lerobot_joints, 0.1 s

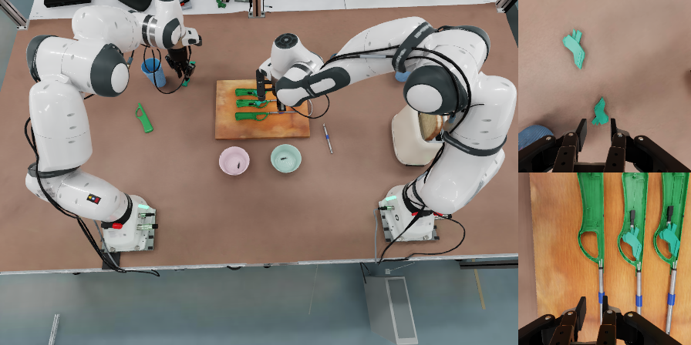R joints 38 28 10 -113 -5 139 -40, 406 -71 74, -2 0 -100, 100 2 -2, 25. L joints -25 38 7 -98 -2 126 13, 598 341 46, -14 7 -99, -50 -86 0, 34. Camera -230 25 1098, 33 0 -94, -4 -100 -1
{"right_j1.pos": 38.3, "right_j2.pos": 27.7, "right_j3.pos": 9.9, "right_j4.pos": -112.6, "right_j5.pos": -4.7, "right_j6.pos": 138.8, "right_j7.pos": -39.9, "right_grip.pos": 28, "left_j1.pos": -25.0, "left_j2.pos": 38.1, "left_j3.pos": 6.7, "left_j4.pos": -98.4, "left_j5.pos": -2.4, "left_j6.pos": 126.3, "left_j7.pos": 13.1, "left_grip.pos": 38}

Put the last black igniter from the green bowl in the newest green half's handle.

{"right_j1.pos": 40.3, "right_j2.pos": 16.0, "right_j3.pos": 13.5, "right_j4.pos": -125.7, "right_j5.pos": -4.5, "right_j6.pos": 140.4, "right_j7.pos": -38.8, "right_grip.pos": 28, "left_j1.pos": -25.0, "left_j2.pos": 38.1, "left_j3.pos": 6.7, "left_j4.pos": -98.4, "left_j5.pos": -2.4, "left_j6.pos": 126.3, "left_j7.pos": 13.1, "left_grip.pos": 38}
